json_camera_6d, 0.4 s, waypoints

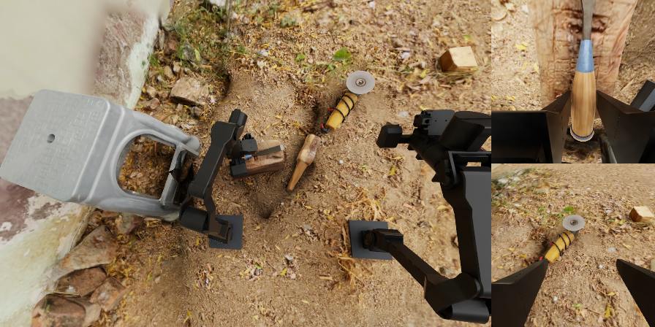R 465 -112 560, 15 -61 78, 98 1 -17, 86. L -35 -19 784, 8 29 95, 22 93 -30, 25. Camera 909, -15 -23 -96
{"right": {"position": [0.465, -0.112, 0.560], "rotation": [-0.096, -0.793, -0.602, 0.985, 0.013, -0.174], "gripper": 0.086}, "left": {"position": [-0.035, -0.019, 0.784], "rotation": [0.972, -0.233, -0.010, 0.219, 0.927, -0.303], "gripper": 0.025}}

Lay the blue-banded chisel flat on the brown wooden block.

{"right": {"position": [0.465, -0.112, 0.560], "rotation": [-0.096, -0.792, -0.603, 0.985, 0.013, -0.174], "gripper": 0.086}, "left": {"position": [-0.034, -0.017, 0.791], "rotation": [0.974, -0.227, -0.007, 0.213, 0.926, -0.311], "gripper": 0.000}}
